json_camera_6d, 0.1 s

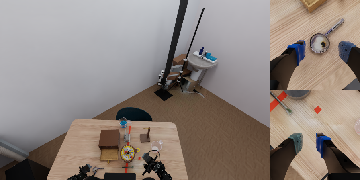R 87 572 925, -35 36 87, 70 -51 50, 24. L -348 659 971, 43 11 90, 78 46 -43, 55. Camera 1204, 1 -71 -71
{"right": {"position": [0.087, 0.572, 0.925], "rotation": [-0.622, -0.780, 0.070, 0.700, -0.514, 0.496], "gripper": 0.024}, "left": {"position": [-0.348, 0.659, 0.971], "rotation": [0.460, -0.880, -0.116, 0.775, 0.462, -0.430], "gripper": 0.055}}

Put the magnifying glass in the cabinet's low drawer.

{"right": {"position": [0.087, 0.572, 0.925], "rotation": [-0.622, -0.780, 0.069, 0.700, -0.514, 0.496], "gripper": 0.024}, "left": {"position": [-0.355, 0.666, 0.971], "rotation": [0.445, -0.889, -0.106, 0.787, 0.445, -0.427], "gripper": 0.056}}
